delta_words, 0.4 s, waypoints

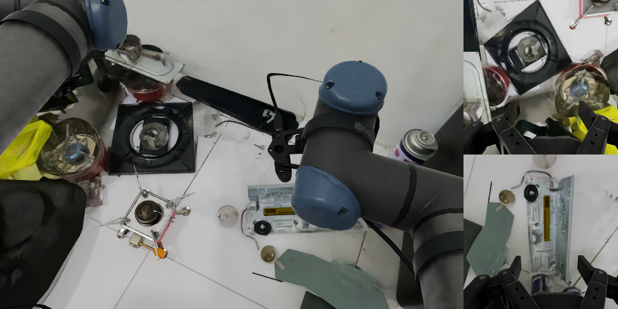R 161 617 265, 6 100 0, -3 0 100, 80. L -309 545 473, 0 100 0, -50 0 -87, 87. Camera 766, -1 87 49, 100 1 0

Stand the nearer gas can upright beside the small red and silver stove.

R right 106 up 67 near 4 cw 1 tipright 6 open 7 L right 0 tipaway 0 open 1
